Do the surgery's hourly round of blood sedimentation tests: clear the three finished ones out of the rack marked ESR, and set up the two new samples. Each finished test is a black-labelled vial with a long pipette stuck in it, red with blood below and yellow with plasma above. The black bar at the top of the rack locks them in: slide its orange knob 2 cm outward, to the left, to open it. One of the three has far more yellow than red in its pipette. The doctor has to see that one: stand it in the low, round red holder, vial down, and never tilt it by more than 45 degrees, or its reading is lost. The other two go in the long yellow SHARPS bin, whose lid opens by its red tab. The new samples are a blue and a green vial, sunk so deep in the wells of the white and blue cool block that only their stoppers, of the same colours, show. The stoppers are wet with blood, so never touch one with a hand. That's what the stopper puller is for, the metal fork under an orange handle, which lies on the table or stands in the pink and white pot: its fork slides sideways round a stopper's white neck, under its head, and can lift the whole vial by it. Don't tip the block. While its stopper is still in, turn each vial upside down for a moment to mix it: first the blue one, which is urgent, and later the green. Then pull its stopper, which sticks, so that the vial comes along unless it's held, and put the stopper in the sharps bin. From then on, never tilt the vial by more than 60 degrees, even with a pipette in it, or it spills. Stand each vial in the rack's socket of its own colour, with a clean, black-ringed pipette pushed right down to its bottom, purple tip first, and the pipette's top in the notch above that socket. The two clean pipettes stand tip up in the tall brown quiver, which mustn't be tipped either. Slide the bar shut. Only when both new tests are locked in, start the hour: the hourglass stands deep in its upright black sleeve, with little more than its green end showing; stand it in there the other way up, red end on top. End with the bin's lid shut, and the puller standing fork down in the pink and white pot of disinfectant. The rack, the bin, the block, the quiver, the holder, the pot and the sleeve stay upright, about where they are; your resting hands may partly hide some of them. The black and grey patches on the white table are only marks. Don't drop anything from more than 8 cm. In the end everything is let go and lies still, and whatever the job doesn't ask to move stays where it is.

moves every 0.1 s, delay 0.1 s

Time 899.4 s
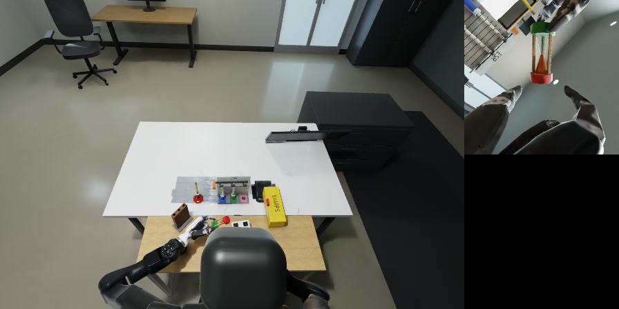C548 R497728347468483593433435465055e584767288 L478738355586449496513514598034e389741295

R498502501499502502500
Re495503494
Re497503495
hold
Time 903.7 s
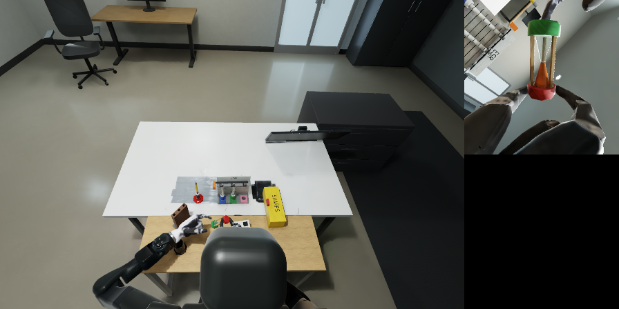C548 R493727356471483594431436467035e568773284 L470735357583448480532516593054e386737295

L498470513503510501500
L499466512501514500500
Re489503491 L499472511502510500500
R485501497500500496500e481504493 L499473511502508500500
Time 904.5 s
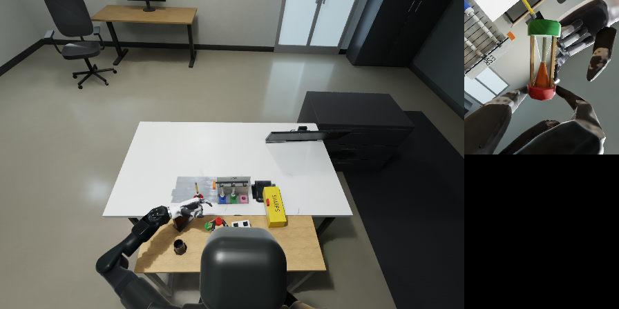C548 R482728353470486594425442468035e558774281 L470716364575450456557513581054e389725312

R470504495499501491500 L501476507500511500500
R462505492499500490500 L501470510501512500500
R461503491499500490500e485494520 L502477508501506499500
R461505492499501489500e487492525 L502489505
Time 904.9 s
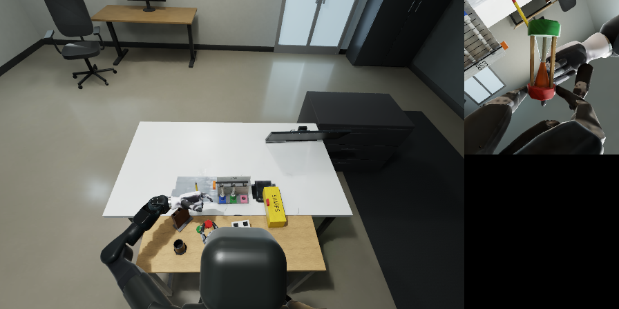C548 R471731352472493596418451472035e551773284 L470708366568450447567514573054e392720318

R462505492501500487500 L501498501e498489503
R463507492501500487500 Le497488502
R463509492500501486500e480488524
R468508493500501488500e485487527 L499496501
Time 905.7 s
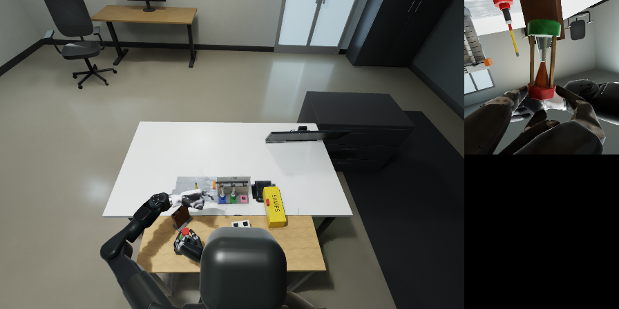C548 R447742347475507597404483476035e539766298 L471708366568449447567515572054e392717320

R479505498502501490500 Le499493501
R480506498501500491500 Le499492502
R483504496500500493500e485485516
R489503497500500495500e491485519
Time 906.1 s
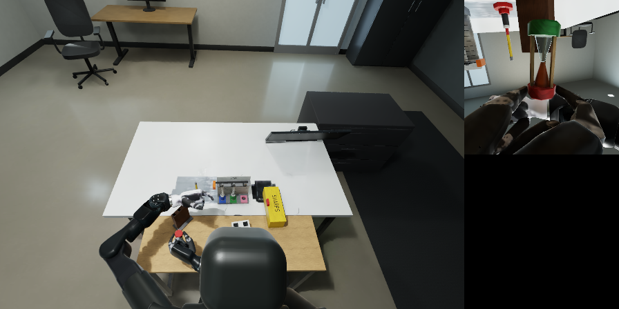C548 R440745346477510597403493478035e534762303 L471708366568449447568515572054e392715320

R492501500502500496500
R495503502502500497500
R497507501e500490514
R497507501e500488517
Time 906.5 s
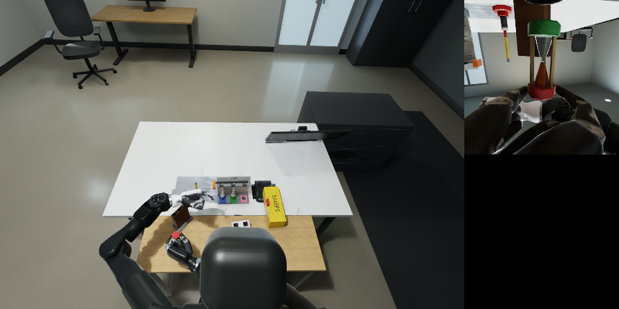C548 R438746345477510597403496477035e532759308 L471708366568449447567515572054e392715320

R498506503502501497500
R499507505501501497500
R500505503e500489513
R500503502e500490513
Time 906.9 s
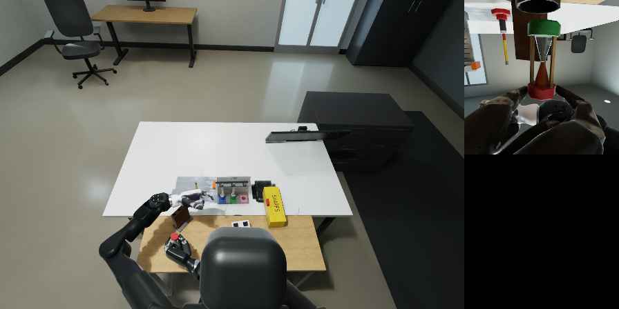C548 R436749345477512597403497477035e532756311 L470708366568449447567515572055e392715320

R501499504503501498500
R501499504
R501500503
R501499503
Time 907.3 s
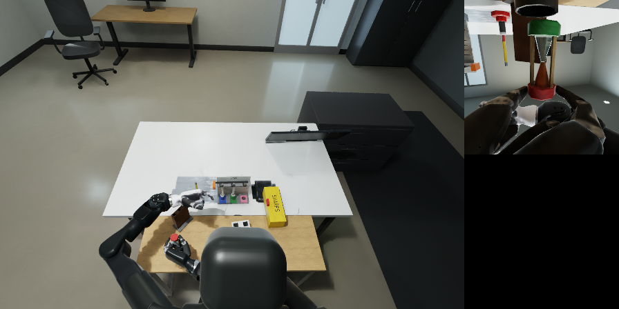C548 R436749345477510597403498477035e532754313 L470708366568449447567515572055e392715320

R501500502
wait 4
R501502502
R503505503499500499500
R503506503e504491512
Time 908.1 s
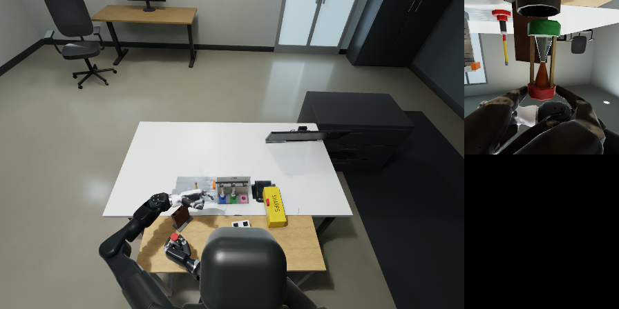C548 R437749346478510597402499478035e532754314 L471708366568449447567515572055e392715320

R502504503e503491512
R501500503
hold
hold
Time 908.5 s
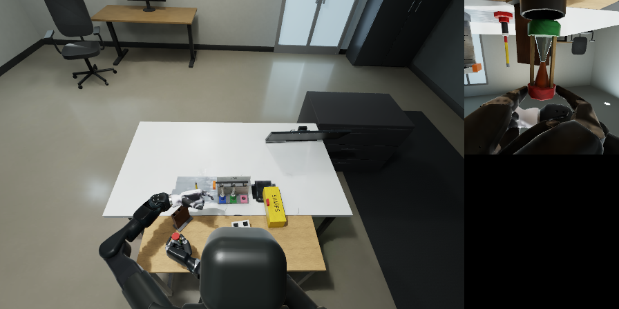C548 R437750347478510597402500478035e533752316 L471708366568449447567515572055e392715320

hold
hold
R500502497
R501503495
R501503497
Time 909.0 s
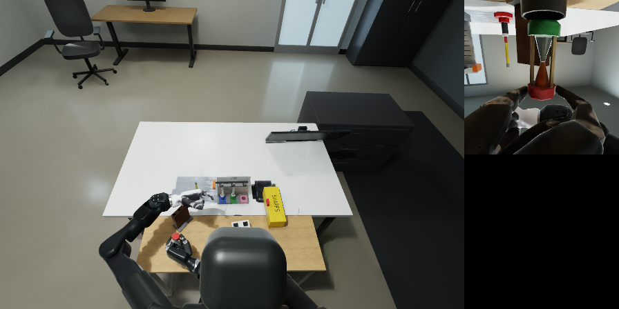C548 R437751346478510597402500478035e533752317 L471708366568449447567515572055e392715320

Re500496504
Re500496505
hold
hold
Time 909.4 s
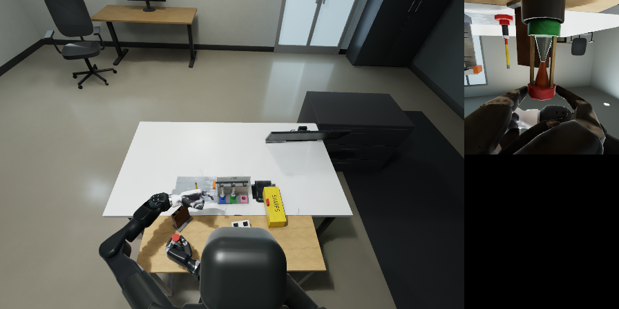C548 R438751345478510597402500478035e533751317 L471708366568449447567515572055e392715320

hold
hold
R500503499
R499506499
R499506499
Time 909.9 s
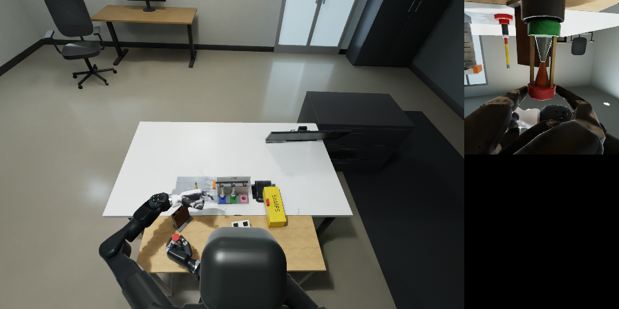C548 R438752346478510597402500478035e533751317 L471708366568449447567515572055e392715320

R499505499e500497503
R499506498e500498503
R499505498
R499503498
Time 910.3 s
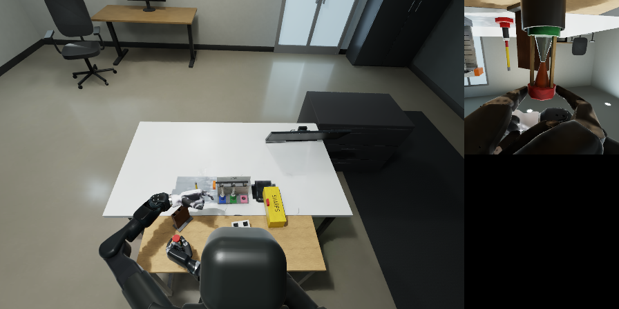C548 R438754346479510597402500478035e533751317 L471708366568449447567515572055e392715320

hold
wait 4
R499507499
R499514499499499500500
R499519500
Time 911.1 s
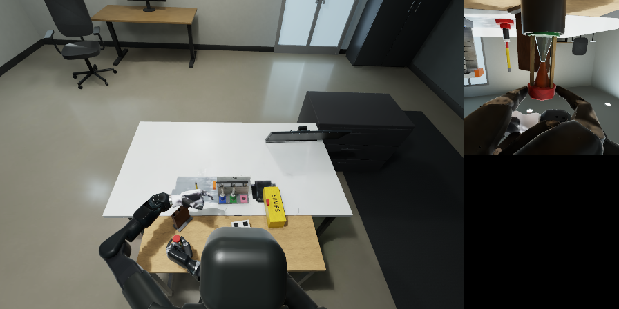C548 R438756346478511597402499478035e533752317 L471708366568449447567515572055e392715320

R499521499
R499521499
R500521499
R500517499
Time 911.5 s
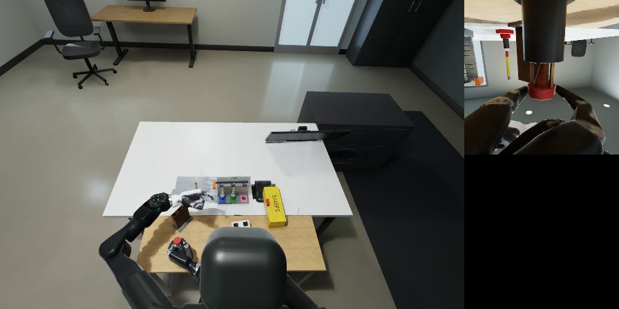C548 R438763346478511597402500478035e534754315 L471708366568449447567515572055e392715320

R500515499
R500508500
R500504500
R500502500500500500530
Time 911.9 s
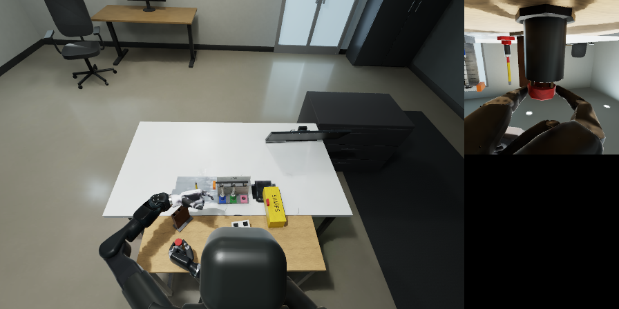C548 R438767346478511597402500478035e534755313 L471708366568449447567515572055e392715320

R500502500500500500530
R500501499500500499515
R499500499500499500505
hold
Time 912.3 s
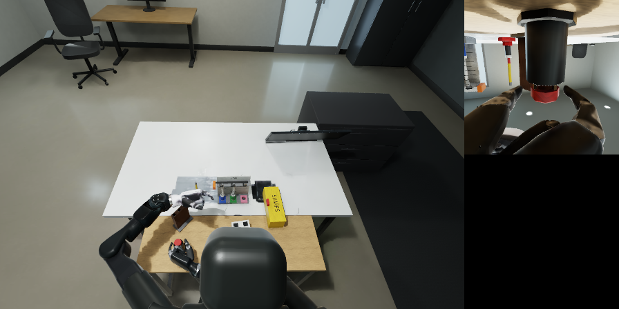C548 R438768346478511597402500478054e534755313 L471708366568449447567515572055e392715320

hold
hold
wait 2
R503492492
R506484484501500499500
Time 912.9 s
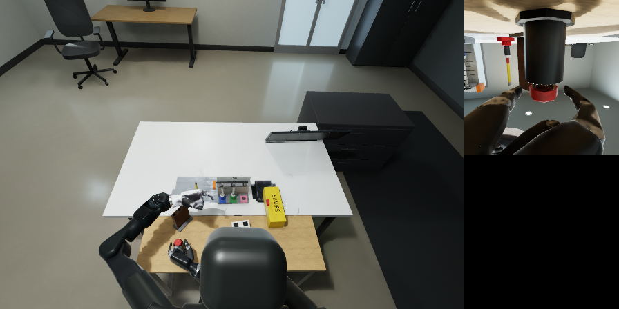C548 R438767345478511597403500477054e534755313 L471708366568449447567515572055e392715320

R506475483
R505470486
R509472496499501503500
R514475505499501505500
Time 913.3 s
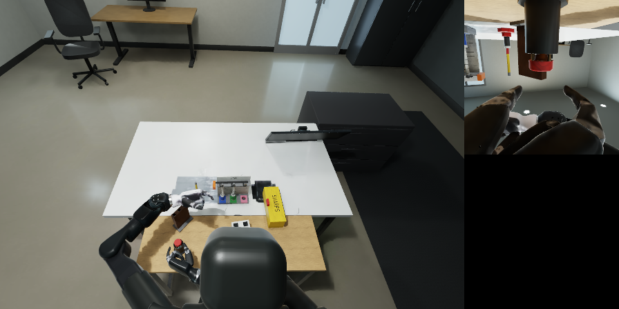C548 R439757338476511596403499476054e536755315 L471708366568449447567515572055e392715320

R525482514498502507500
R533487519498503509500
R533491519498503508500
R534492519498502508500
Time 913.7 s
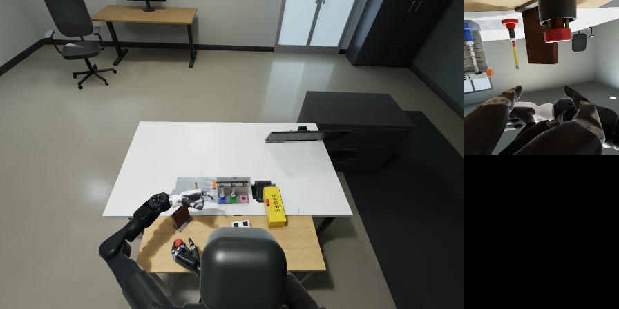C548 R449750343477510597403487479054e544754317 L471708366568449447567515572055e392715320

R535490518497502509500
R534491518497503508500
R534491518497502507500
R533491517497501508500
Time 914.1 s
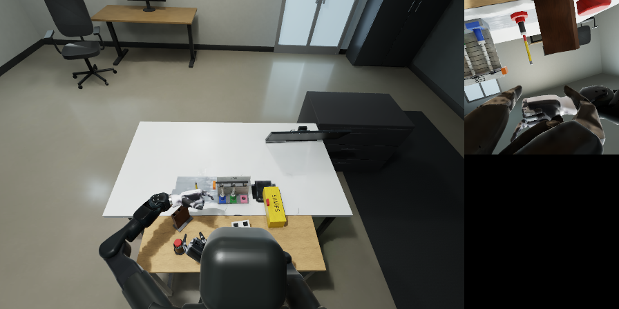C548 R460745348477511597405474480054e555755317 L471708366568449447567515572055e392715320

R533491518498502508500e531508490
R523497513498502504500e521511486
R519500510497503503500
R517499507497502503500
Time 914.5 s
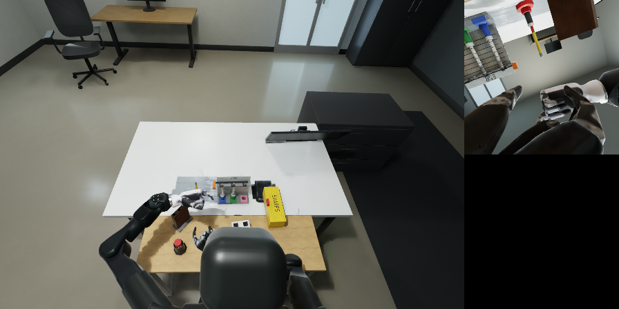C548 R469741352477511597408466482054e564757315 L471708366568449447567515572055e392715320

R516497507498501504500
R514496507499501503500e511508488
R512498506499501502500e508510485
R510500505498501502500
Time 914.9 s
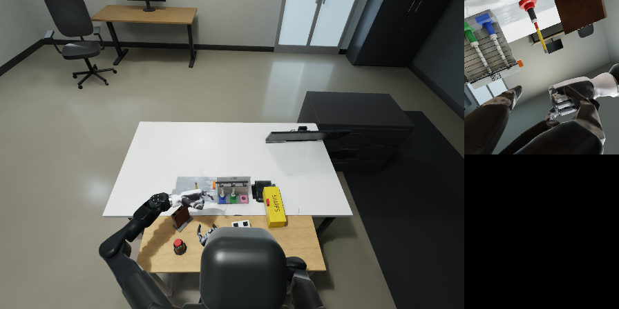C548 R473739354477510597409461483054e568758312 L471708366568449447567515572055e392715320

R509501504499501502500
R508500504499501502500
R508499504e505507489
R507499503499500502500e503508488
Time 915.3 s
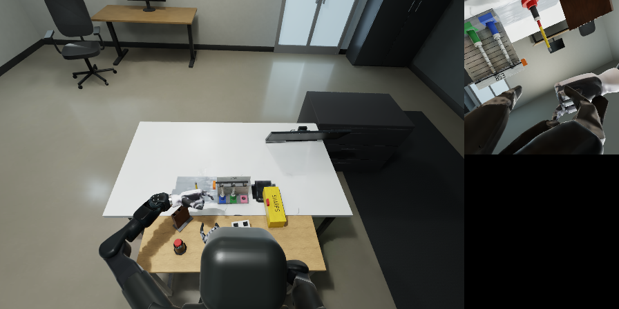C548 R476738356478510597410459484054e569760309 L471708366568449447567515572055e392715320

R505501502
R502503500
hold
hold
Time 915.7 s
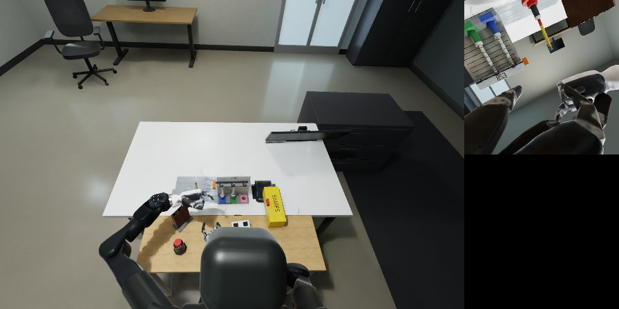C548 R477739356477511597411458484054e570761307 L471708366568449447567515572055e392715320

hold
hold
hold
hold
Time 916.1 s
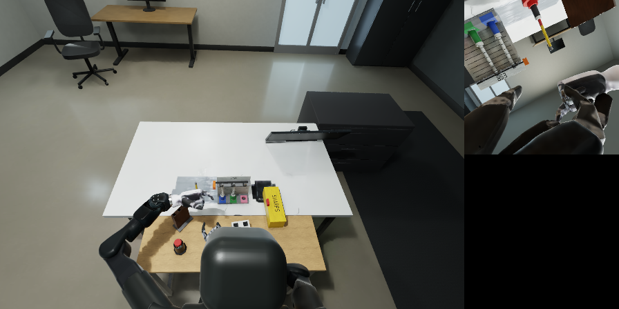C548 R477739356478511597411458484054e570761307 L471708366568449447567515572055e392715320

hold
hold
hold
hold
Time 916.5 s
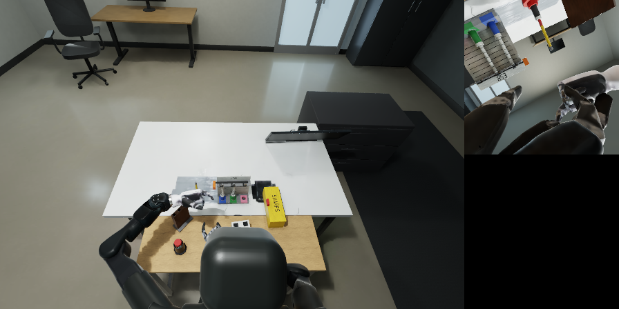C548 R477739356478511597411458484054e570761307 L471708366568449447567515572055e392715320

hold
hold
hold
hold
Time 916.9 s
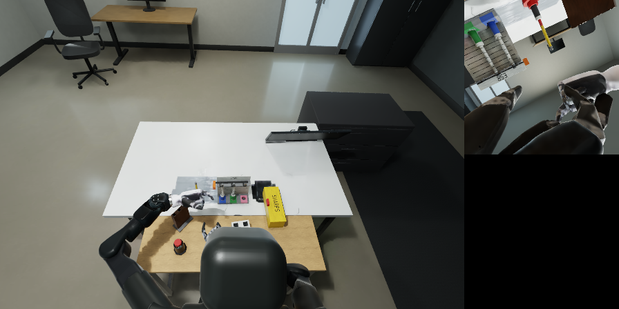C548 R477739356478511597411458484054e570761307 L471708366568449447567515572055e392715320

done
